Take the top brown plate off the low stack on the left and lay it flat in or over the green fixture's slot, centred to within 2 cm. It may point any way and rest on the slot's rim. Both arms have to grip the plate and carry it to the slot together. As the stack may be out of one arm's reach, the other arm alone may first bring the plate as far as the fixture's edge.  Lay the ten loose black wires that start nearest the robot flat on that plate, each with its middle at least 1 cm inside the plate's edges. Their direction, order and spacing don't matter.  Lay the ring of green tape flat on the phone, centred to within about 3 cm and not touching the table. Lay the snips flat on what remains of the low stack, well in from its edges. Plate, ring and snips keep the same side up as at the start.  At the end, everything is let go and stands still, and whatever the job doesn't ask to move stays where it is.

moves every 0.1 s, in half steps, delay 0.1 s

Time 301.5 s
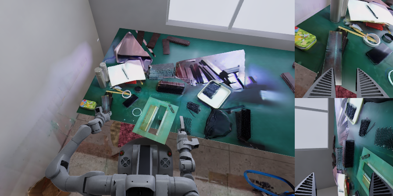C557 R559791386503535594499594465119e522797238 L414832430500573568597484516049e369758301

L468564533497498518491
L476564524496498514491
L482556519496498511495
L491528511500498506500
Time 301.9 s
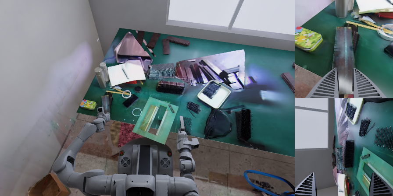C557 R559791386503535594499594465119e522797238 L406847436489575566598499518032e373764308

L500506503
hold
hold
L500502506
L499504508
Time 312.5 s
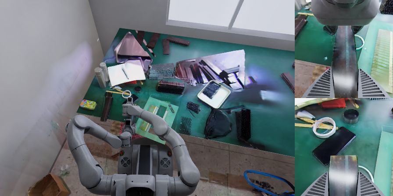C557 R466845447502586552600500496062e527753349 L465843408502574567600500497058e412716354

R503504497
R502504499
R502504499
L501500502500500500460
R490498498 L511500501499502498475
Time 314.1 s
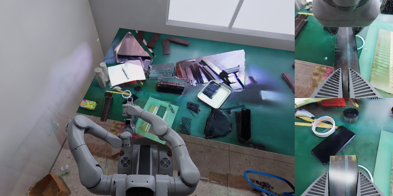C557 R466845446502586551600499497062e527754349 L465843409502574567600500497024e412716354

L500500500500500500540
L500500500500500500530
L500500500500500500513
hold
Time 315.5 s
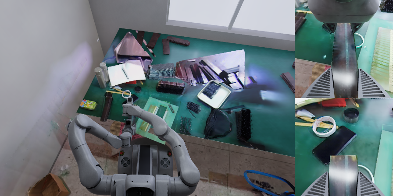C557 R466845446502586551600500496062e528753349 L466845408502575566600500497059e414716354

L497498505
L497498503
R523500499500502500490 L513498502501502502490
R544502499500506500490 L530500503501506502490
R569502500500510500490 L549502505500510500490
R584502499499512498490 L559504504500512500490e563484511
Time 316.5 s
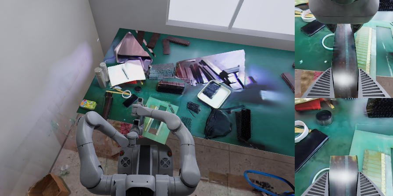C557 R493846447509586551598500482061e550747354 L487845409512574566598500482059e430714357

R607506495499518498490 L579506503500516500490e564490500
R608504496499518498490 L582500506500516500490
R608504496500516500490e561470494 L580500507501516502490
R608506493498516501490e560468493 L581502504501516502490
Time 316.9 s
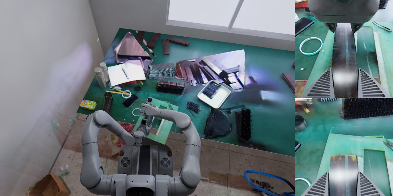C557 R511847446515585550596500472061e562744354 L501846409519575564596500472059e439713357

R597502495498516501490 L572506506500514500490
R590506493499514498490 L566510506500514500490
R560522493499510498490 L542524503498508501490e541512496
R532534494 L520536501498504501490e537520497
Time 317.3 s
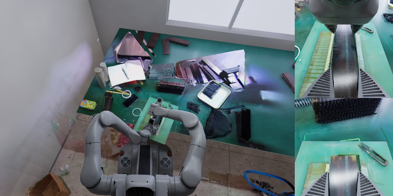C557 R531848446520585548592500462061e572741352 L517848410525575562593500462058e447715357

R513528494 L506526500
R503512497 L510510494500502500460
R494500502 L516500491500504497484
R493498504 L515500492
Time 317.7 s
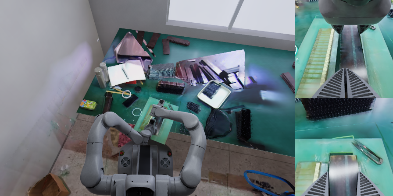C557 R533852445521586547592498461061e573743351 L517851411525574562593501462000e450717356

R500500500 L500500500500500500500
R500500500 L500500500
hold
hold
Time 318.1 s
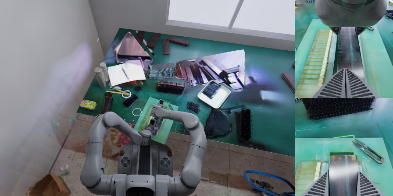C557 R533852444521586547592499461061e573743351 L517850411525574562593501462000e451717356

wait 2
L505502496499500498540
L507504496499500498540
L507504496499500498540
L507504496500500500540
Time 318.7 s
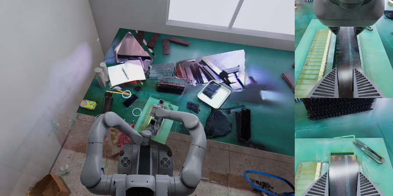C557 R533852445520586547592499461061e573743351 L518851411525574562593500462045e451717356

L507504496500500500531e517498496
L507504496499498498513e519496494
L509500498
L507500499
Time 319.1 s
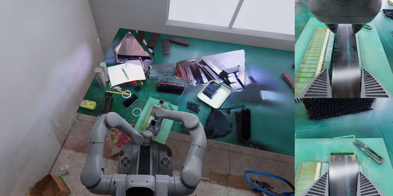C557 R533852445520586547592499461061e573743351 L519852410525575562593500463074e453717356

L504504499
L503508500
L500510500
L498508501
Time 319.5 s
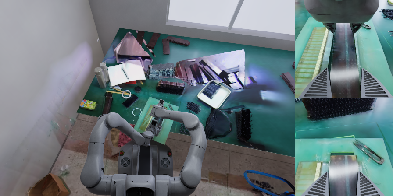C557 R533852445521586547592499461061e573743351 L520852410525575562593500463074e454718356

L498508501
L500508500e513500497
L502508499e514500495
L504504502
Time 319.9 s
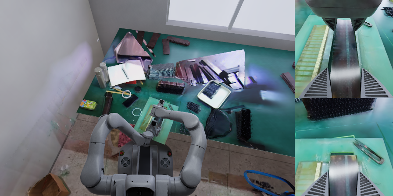C557 R533852445521586547592499461061e573743351 L520854410525575562593500463074e456719355

L500506503
L498508501
L500500500
L500500500
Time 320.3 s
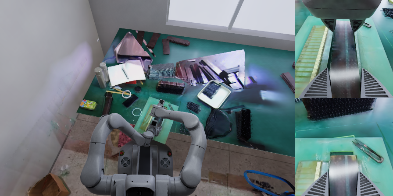C557 R533852445521586547592499461061e573743351 L520854410525574562593499463074e457719355

hold
hold
hold
L500500497500500500460
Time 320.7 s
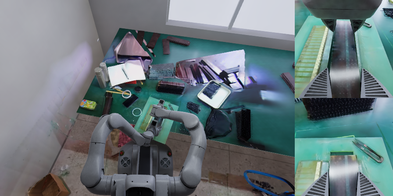C557 R533852445521586547592499461061e573743351 L520854410525574562593499463074e457719355

L500500497500500500460
L499498498500500500460
Re493492504 L499498498500500500460
R500500500499500498514e493492504 L499500498500500500460
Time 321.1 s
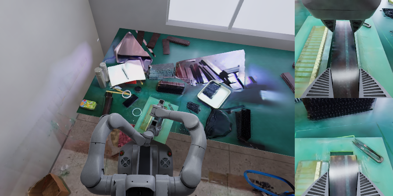C557 R533852444520586547592499461061e573742351 L521854410525574562593499463064e457719355

R500496503499500498514
R501498502500500500513
R499500496
R497500497
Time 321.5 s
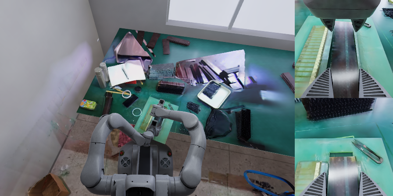C557 R533852445521586547592499461072e573742352 L520854410525574562593500463064e457719355

hold
hold
R498506501
R498514501
R499514498500500500460
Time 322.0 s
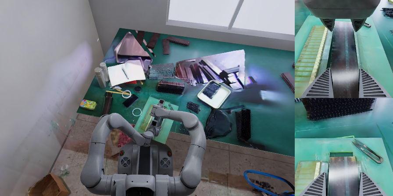C557 R533852445521586547592499461073e572742352 L520854410525574562593499463064e457719355

R497510497500500500460
R500506497500500500460
R500506497500500500460
R502506499500500500460
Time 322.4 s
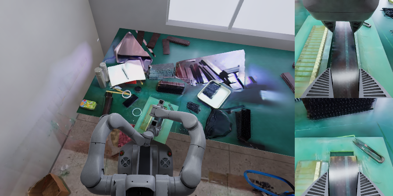C557 R533853445521586547592499461062e572742352 L520854410525574562593500463064e456719355

R502506499
R500504497
R500498497497502500490 L498490501498502501490
R502492499496504501490 L497482503496502501490
R496492501494504502490 L491484505494504502490
R490496504494504502490 L484488509494504502490
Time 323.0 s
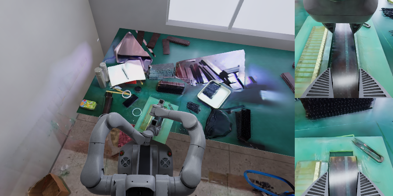C557 R533853445521586546592499460062e571742352 L520852410526576560592499462064e455716355

R490498501 L486494505
R495500497 L492500499
R498502494 L497502497
R499502496
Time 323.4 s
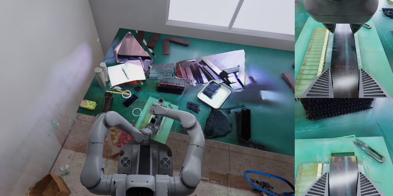C557 R532852446521587544591499458062e569743353 L518851411526577558592499460063e453714355

R499502496
R499502496
R499500496
hold
R500506500498504501490 L495506504500504500490
R501512504498506501490 L494512508500506500490
R500508506500504500519 L495508510501504502517
R500504503502502499519 L498504504501502502517
R500502500500500500518 L500500503502500499516
